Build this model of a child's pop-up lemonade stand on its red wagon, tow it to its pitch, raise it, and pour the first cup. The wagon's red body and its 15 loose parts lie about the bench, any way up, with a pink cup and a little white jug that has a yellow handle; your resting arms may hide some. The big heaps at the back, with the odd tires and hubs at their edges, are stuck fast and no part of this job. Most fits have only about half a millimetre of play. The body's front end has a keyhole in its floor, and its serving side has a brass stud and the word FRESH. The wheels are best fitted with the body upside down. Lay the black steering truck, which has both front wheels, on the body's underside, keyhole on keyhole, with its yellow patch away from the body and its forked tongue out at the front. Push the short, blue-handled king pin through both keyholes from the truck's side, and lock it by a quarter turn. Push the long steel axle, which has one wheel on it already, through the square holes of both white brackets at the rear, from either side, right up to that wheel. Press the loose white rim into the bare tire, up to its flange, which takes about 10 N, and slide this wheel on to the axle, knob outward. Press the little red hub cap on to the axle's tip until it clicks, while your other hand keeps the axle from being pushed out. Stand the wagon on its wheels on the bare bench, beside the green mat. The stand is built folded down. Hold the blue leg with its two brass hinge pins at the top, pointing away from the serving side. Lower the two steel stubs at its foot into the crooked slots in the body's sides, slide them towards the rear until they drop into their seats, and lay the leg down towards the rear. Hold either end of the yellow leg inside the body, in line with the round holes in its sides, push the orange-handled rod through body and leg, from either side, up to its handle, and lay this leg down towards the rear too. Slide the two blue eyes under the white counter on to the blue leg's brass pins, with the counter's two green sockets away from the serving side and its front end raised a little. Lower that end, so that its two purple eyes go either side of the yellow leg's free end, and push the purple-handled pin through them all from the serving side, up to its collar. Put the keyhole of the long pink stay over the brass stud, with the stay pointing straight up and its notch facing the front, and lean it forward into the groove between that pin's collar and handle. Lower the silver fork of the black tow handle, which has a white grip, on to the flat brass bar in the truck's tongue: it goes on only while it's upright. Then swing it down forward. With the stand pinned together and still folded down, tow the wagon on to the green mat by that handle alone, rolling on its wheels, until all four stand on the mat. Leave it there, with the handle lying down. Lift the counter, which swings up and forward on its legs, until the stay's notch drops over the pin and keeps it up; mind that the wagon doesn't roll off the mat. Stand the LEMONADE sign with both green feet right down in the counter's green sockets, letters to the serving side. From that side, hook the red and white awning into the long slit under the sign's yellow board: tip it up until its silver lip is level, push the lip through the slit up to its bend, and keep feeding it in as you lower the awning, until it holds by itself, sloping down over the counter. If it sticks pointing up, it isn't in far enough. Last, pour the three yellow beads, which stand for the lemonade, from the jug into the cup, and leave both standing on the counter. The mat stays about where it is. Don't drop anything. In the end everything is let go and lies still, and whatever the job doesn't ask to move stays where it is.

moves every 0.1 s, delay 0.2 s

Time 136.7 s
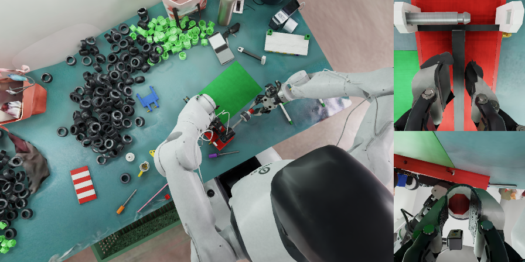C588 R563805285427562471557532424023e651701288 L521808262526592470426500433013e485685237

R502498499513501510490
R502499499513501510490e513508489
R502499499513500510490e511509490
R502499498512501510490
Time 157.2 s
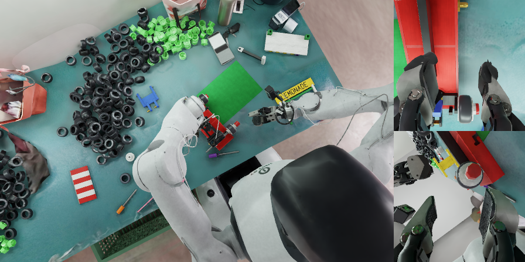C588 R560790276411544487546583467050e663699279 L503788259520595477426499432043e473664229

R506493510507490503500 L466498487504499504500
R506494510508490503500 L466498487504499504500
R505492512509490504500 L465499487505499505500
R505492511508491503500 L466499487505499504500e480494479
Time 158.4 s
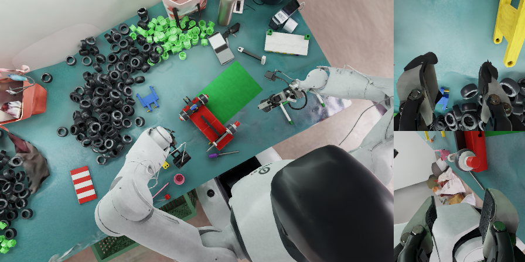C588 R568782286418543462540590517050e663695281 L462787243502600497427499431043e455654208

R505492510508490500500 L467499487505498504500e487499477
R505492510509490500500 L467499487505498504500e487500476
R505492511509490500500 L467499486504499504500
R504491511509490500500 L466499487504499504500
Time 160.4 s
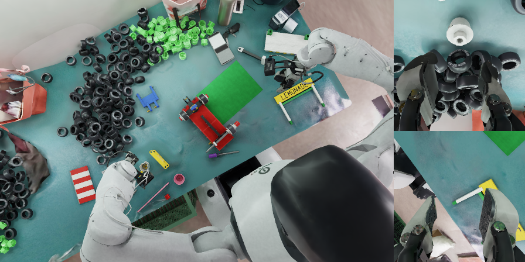C588 R584768306470589466514539591050e662685283 L421794228485598515429500429043e444659189

R509485516515492491500
R509485516513493492500
R506488512509496495500
R505491510507497496500
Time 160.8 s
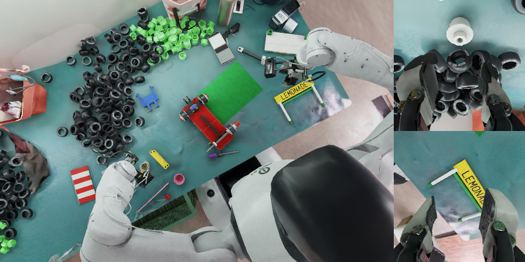C588 R589762313488598485507516598050e662683283 L421794228485598515429500429043e444659189

R506491510506498496500
R505491509505498497500
R504493508505498497500
R503494507504499498500e499490500
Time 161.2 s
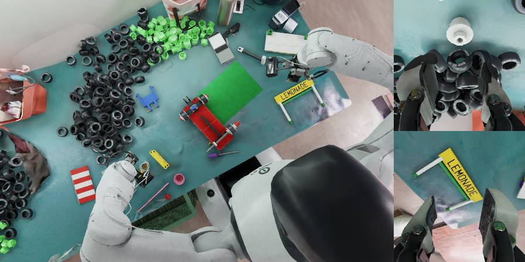C588 R592759317494600493505508600050e662681283 L421794228485598515429500429043e444659189

R503494506503499498500e498488500
R504494506503499498500
R503495506504499498500
R503496505503499498500
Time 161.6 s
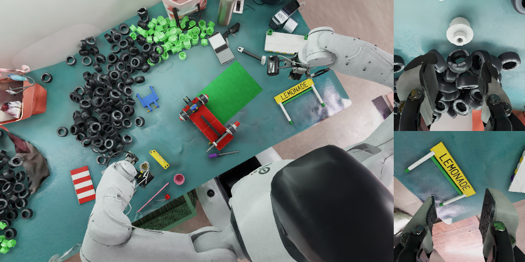C588 R593758319496600497504503600050e661678283 L421794228485598515429500429043e444659189

R502497502
R501498501e499494500
Re499494500
R500498501
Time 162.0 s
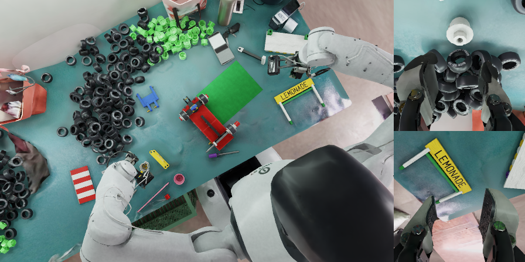C588 R594757320498600499503501600050e661678282 L421794228485598515429500429043e444659189

hold
hold
L497513503500498500500
L495523505500496501500
L495525504499496501500
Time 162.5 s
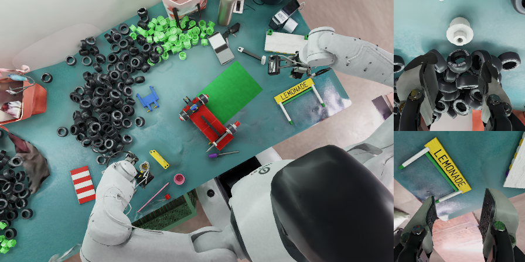C588 R594757320498600499503501600050e661677282 L421796228485598515430500428043e443661190

L497518503
L498514502
L498513502
L498512502
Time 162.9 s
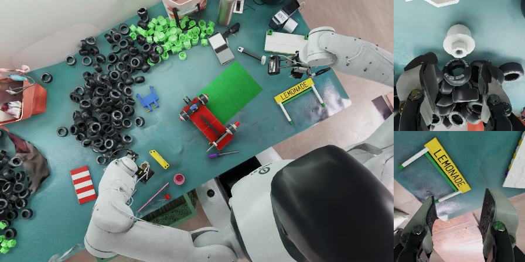C588 R594757320498600500503500600050e661677282 L419804230484598514433499426043e443668194

L499510502
L499508501
L499506501
L499506501
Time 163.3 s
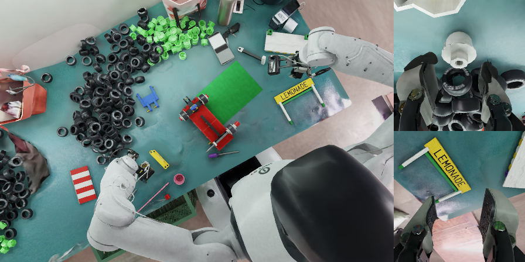C588 R594757320498600500503500600050e661677282 L418808230484598514433499426043e443672196

L499507502
L499506502
L499503501500500500460
L500501501500500500460
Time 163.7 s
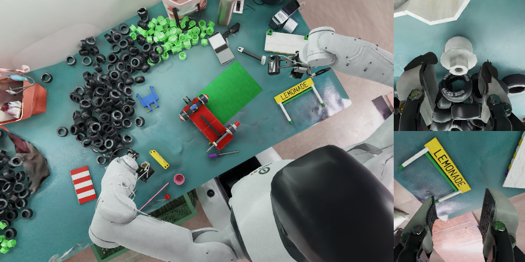C588 R594757320498600500503501600050e661677282 L418810231484598514433499426043e443674196

L500500501500500500470
L501500501500500500480
L501500500500500500480
L501500500500500500480
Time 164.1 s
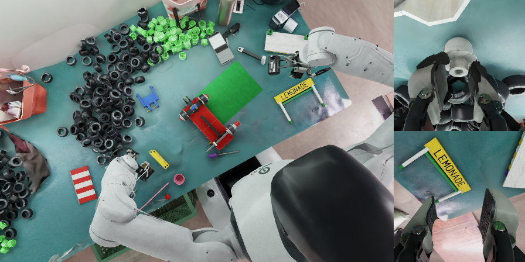C588 R594757320498600500503501600050e661677282 L418810231483598514433499426021e443672196

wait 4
L500483499
L500465497
L495469485501496500490
L493482473501493500490
L492489464500493500490
L495492478500496500490
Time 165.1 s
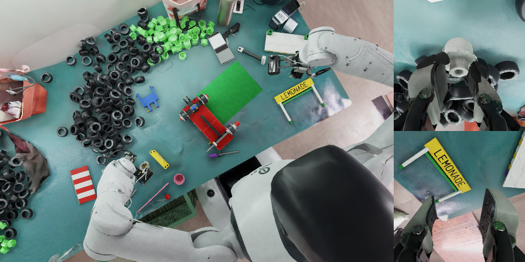C588 R594757320498600500503501600050e661677282 L417800225483598513436500423021e442665190

L496493480501496500490
L495492479501495500490
L495494476500495500490
L496494483500496500490
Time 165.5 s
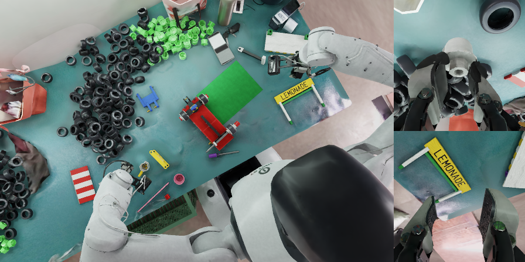C588 R594757320498600500503501600050e661677282 L415797215483598513442500419021e441661182

L497495486500497500490
L497496489500497500490
L498500491
L498503494
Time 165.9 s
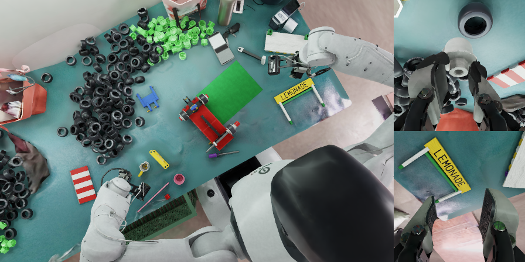C588 R594757320498600500503501600050e661677282 L414795209482598511446500416021e441659178

L498505494500499500490
L498506494
L498505494501499501490
L498504495e498504493
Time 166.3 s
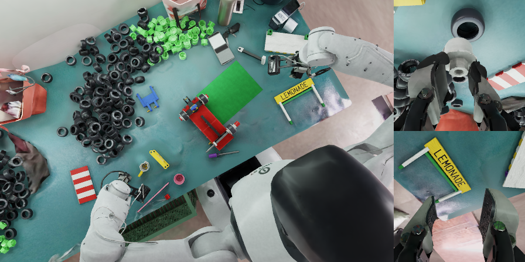C588 R594757320498600500503501600050e661677282 L414797206482598511447500415021e441660176

L499503496
L499501498
hold
hold
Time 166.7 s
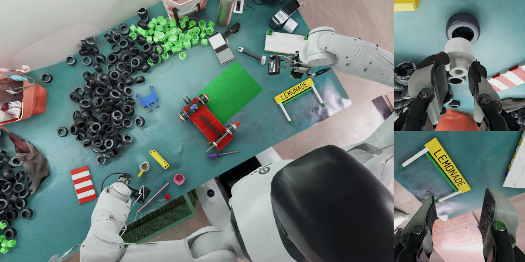C588 R594757320498600500503501600050e661677282 L414798205482598512447500415021e440661175

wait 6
L499505500
L497509500500499501490
L497510499
L498509499
L498508499500500501490
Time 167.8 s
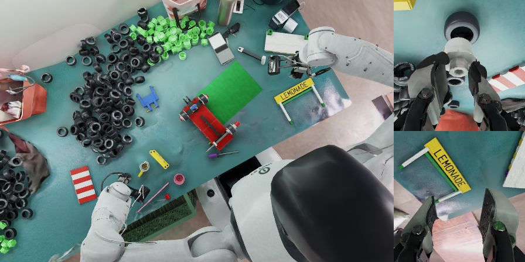C588 R594757320498600500503501600050e661677282 L412800205480597512448500415021e440663175

L499507500
L499508499500499501490
L498506500
L500503499
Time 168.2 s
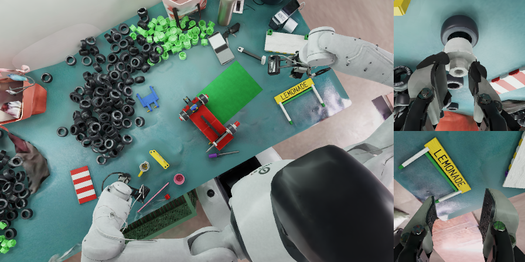C588 R594757320498600500503501600050e661677282 L411803205479597512448499415021e439666176

hold
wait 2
L501502499500501501490
L502504499500501502490
L503505499
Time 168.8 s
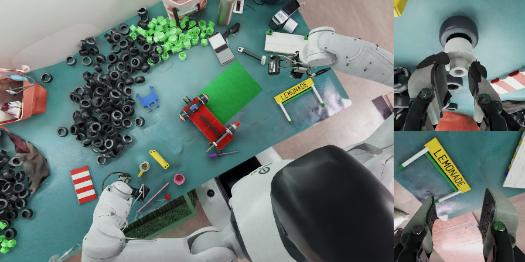C588 R594757320498600500503501600050e661677282 L411804205478597512448499415021e439667177

L502504500
L500504500
L499503501
L499503501
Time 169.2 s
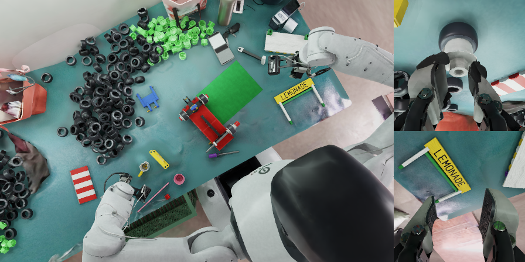C588 R594757320498600500503501600050e661677282 L412806204477597512448498415021e439668177

L499504501
L499504501
L499504501
L499504501
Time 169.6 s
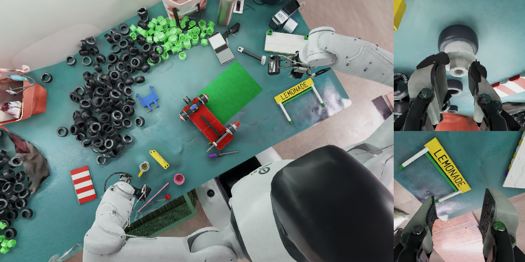C588 R594757320498600500503501600050e661677282 L412807204477597512448498415021e439670178

L499503501
L500505501
L500507500
L500506500
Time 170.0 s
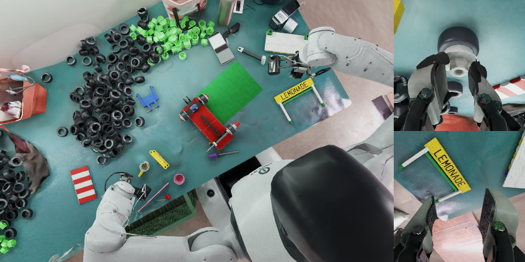C588 R594757320498600500503501600050e661677282 L412809204477597512448498415021e438671178

L500504500
L500504500
L500504500
L500500500
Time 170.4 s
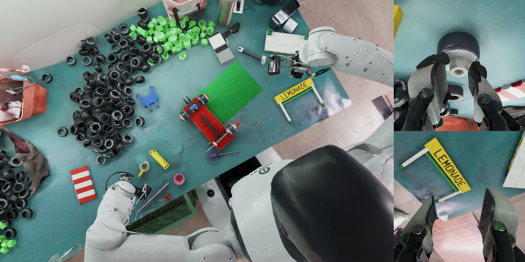C588 R594757320498600500503501600050e661677282 L411810205477597512448498415021e438672179

L500500500
hold
hold
hold
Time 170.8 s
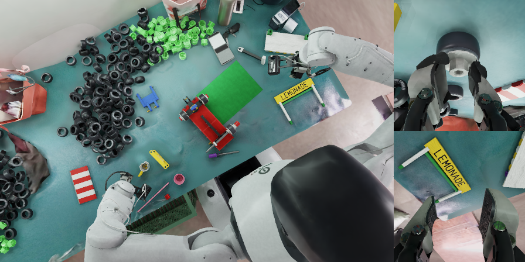C588 R594757320498600500503501600050e661676282 L411811205477597512448498415021e438672179

R483487495498497504523 L502482502
R466474489497494508523 L505463505501501499490
R459467490497493511514 L518459518504505496490
R460468489497492513500 L529464528505509494490
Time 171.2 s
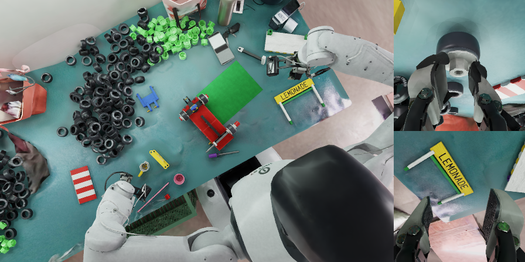C588 R587752317493600496499504600071e660675283 L412804205478597512447499415021e439667178

R460467489497492513500 L535466533505510493490
R460467488497492514500 L534467533506511493490
R460467489497492514500 L535468532507512492490
R460468489497492514500e490489504 L535468531508513492490
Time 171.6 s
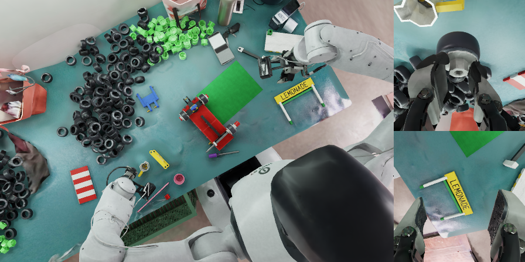C588 R570739311475596488485508599073e656671285 L426790217491597521436510424021e442655174

R460467489498492515500 L534468531509514492490
R461467489499492514500 L534468531509514491490
R461468489499493514500 L534469531509513492490
R460468488499493515500 L534469531510513493490
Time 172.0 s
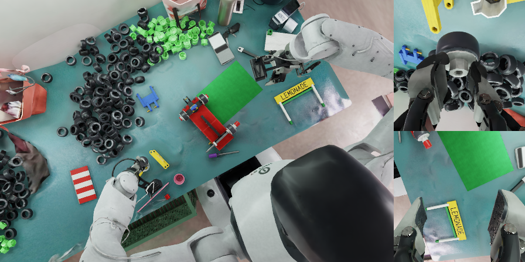C588 R554725306457588480472507596073e652668287 L441778229509594532425528440021e445648172

R460469487499493515500 L535468531511514493490
R460469487499493514500 L535468531511513493490
R461470487499494512500e482504509 L535468532512513493490
R461470487499495511500e481505510 L535468531512513492490e502497502
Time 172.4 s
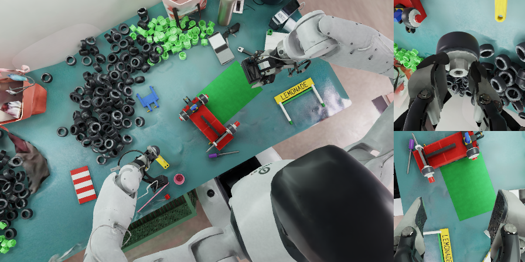C588 R537711300441577474461501592073e647667289 L455765241526587542419544460021e447644171

R477483492499497507500 L530473527511510494490e501498503
R493496498 L524478522509508496490
L525480520508508495490
L515488512505505497490
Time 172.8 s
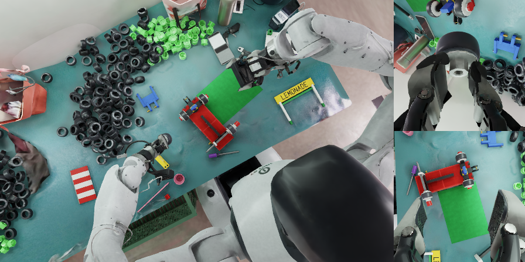C588 R527704297435570470456498590073e642667291 L468753252541576550419556481021e447644171

L513488512506504498490
L519483517508506497490
L524479521509507496490
L514488512505504497490
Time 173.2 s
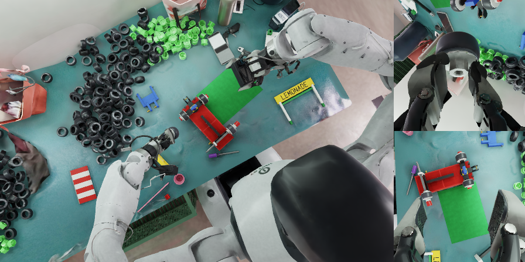C588 R527704297435570470456498590073e642667291 L476747258549569553421561493021e447644171

L513488512506504498490
L519483517508506497490
L524479521510507496490
L514488512506504498490
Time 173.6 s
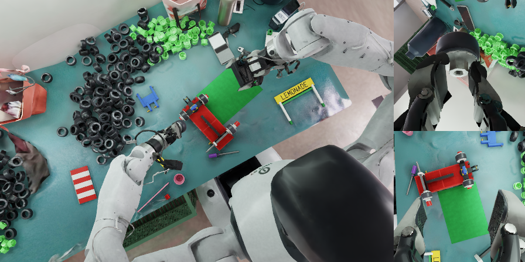C588 R527704297435570470457498590073e642667291 L483741264556561555424565506021e447646173

L514488512506504497490
L519483517509505496490
L523480520510506496490
L514489511505504498490
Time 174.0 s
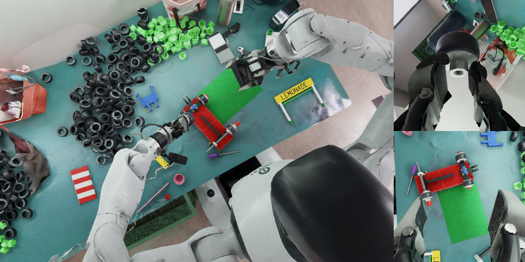C588 R527704297435570470457498590073e642667291 L490734271563552558428567519021e446647176

L514488512506503498490
L519483517509504497490
L524479520510505497490
Re500506502 L514488512506503498490e497507506
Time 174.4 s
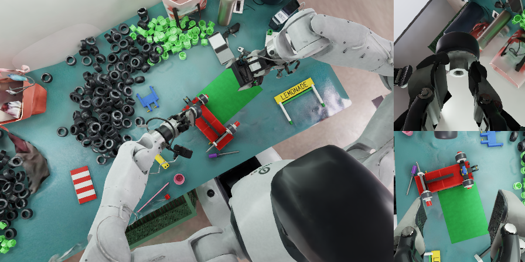C588 R527704297435570470457498590073e642668292 L498728276569543559432567530021e446648180

Re500506502 L514488512505503498490e497508506
L518483518507503497490
L522480520508503497490
L515488512505502498490
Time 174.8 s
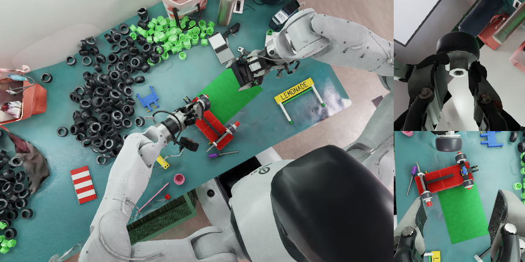C588 R527704297435570470457498590073e642669292 L505721283573535559436566540021e446650184

L512490509504502499490
L511490510504502499490
L511489510504502499490
L509492508503501499490e499506504
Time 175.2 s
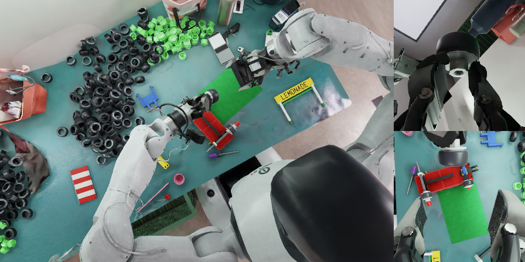C588 R527704297435570470457498590073e642669292 L511717287575529559439565546021e447651188

L507493506503501499490e498506502
L505494505
L504495505502500499490
L505495505
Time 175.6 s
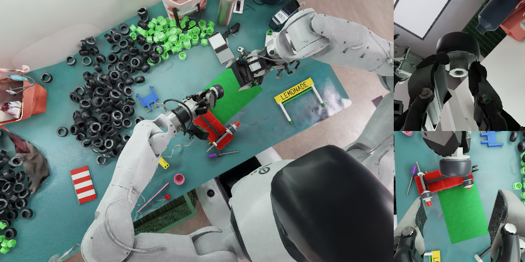C588 R527704297435570470457498590073e642669292 L514714290577526559441564549021e447652190

L504496505502501500490
L504495505
L503497503
L502498501e498504499
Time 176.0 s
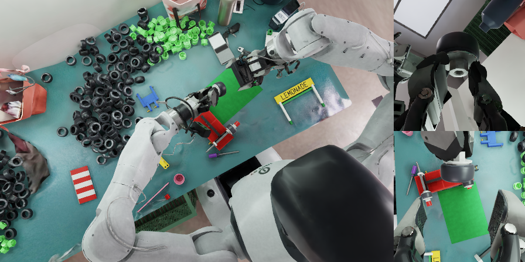C588 R527704297435570470457498590073e642669292 L516712291577525558441563551021e447652192

Le497505499
hold
hold
hold
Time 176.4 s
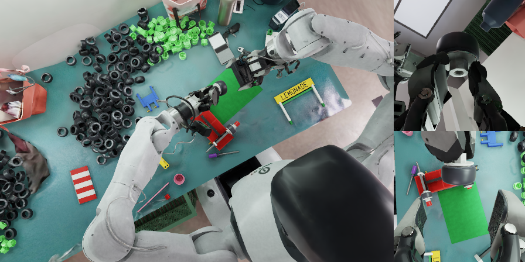C588 R527704297435570470457498590073e642669292 L516712292577524559441563551021e447653192

R493508495500501501500
R487515491
R487516488498500501500
R491511491
R493511494
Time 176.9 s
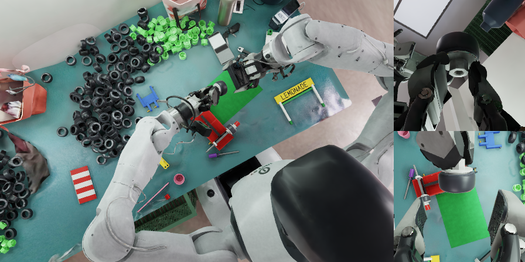C588 R523708295433569471458497591073e641670293 L516712292577524559441563551021e447653192

R492509495
R493509495
R494507496
R495506496
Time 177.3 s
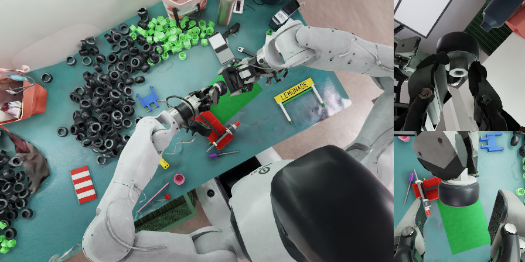C588 R520711294433569471458498591073e639671294 L516712292577524559441563551021e447653192

R497504497
R497504497
R495505496
R495506496
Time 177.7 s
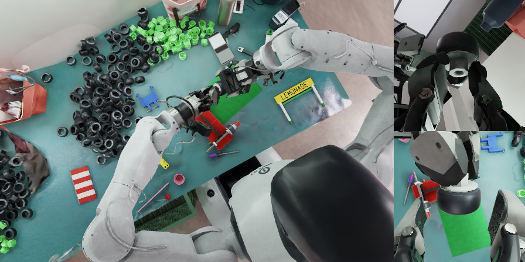C588 R518713293433569471458498591073e637672294 L516712292577524559441563551021e447653192

R497504497500500500460
R499502498500500500460
R500501498500500500460
R500501499500500500460
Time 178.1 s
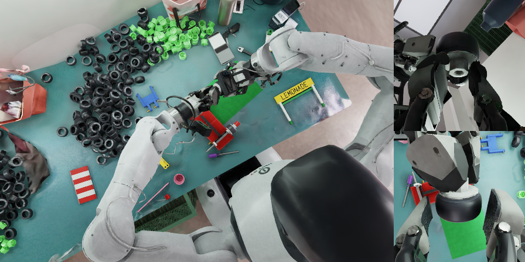C588 R517714292433569471459498591055e637672294 L516712292577524559441563551021e447653192

R500501499500499500460
R500500499500499500460
hold
hold
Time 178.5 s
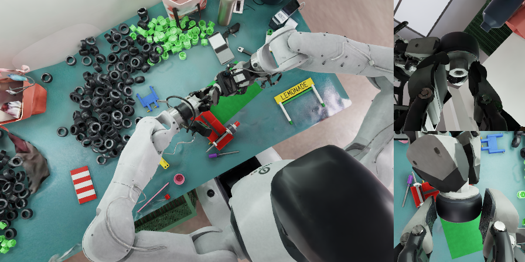C588 R517714292433569471458497591050e637672294 L516712292577524559441563551021e447653192

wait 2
L501500501
L503501502
L504501502
L504501502
L504502502
L505502502
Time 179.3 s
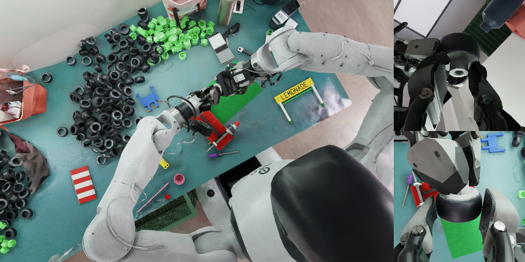C588 R517715293433569471459498591050e637672294 L517713292577524559441563551021e447653192

R499498498 L506501502
R498498497 L506501502
R498497497 L507501502
R498496496 L508501502
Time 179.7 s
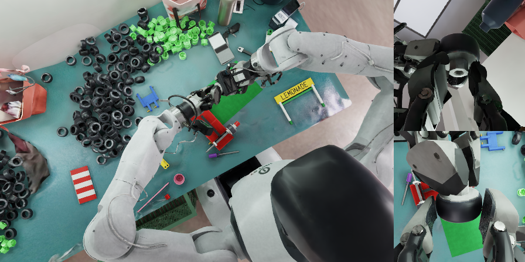C588 R518715293434570472459497591050e637672294 L518713293577524559441563551021e447653194

R497496495 L509502501
R496495494 L500500500500500500490
R496494493 L500500500
R496494493
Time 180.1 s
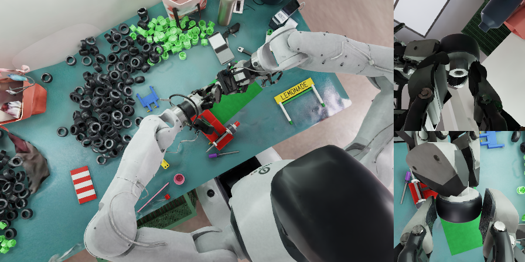C588 R518716294434570473459497591050e637672294 L518714294576524560441563551021e447653194

R497495494
R497495494
R496495494 L500499499
R497495494 L498498499
R497495494 L496498498
R497496494 L496498498
